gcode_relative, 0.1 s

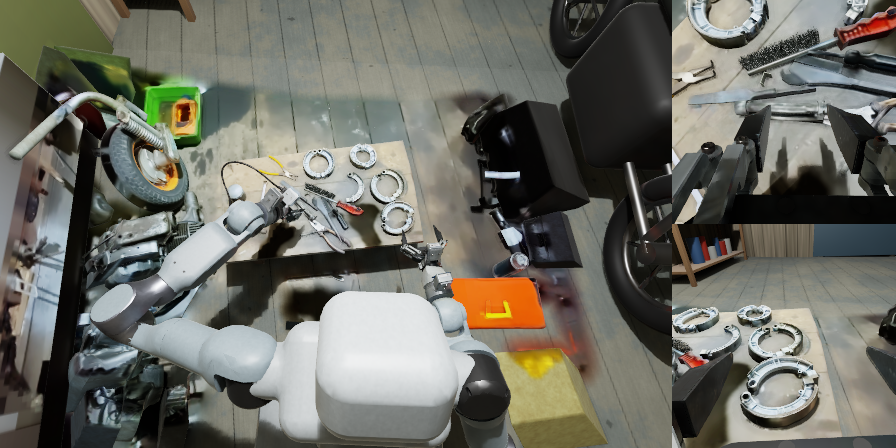R 422 -199 163, 96 16 -24, 17 -99 1, 101. L 505 198 111, 49 -37 -79, -67 -74 -7, 45. Camera 39 56 1208, 34 1 -94, 4 -100 0

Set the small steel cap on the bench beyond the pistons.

T2 G91 G1 X6.8 Y-2.8 Z-6.0 A1.2 B2.7 C-2.1 S34.4
